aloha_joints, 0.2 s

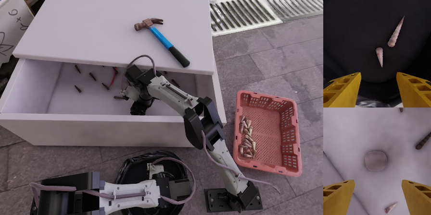R joints 40 147 127 -65 -5 -23, 385 31 130, 1 12 -99, 89 -46 -5, 76. L joints -85 113 65 -42 0 -87, 30 -19 112, 0 1 -100, 3 -100 -1, 57. Camera 13 12 926, 43 -8 -90, -4 -100 7
[-1.487, 1.981, 1.134, -0.739, 0.005, -1.511, 0.61, 0.690, 2.571, 2.222, -1.135, -0.083, -0.394, 0.80]

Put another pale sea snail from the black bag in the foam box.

[-1.482, 1.963, 1.126, -0.745, 0.006, -1.514, 0.61, 0.699, 2.593, 2.232, -1.138, -0.096, -0.400, 0.81]
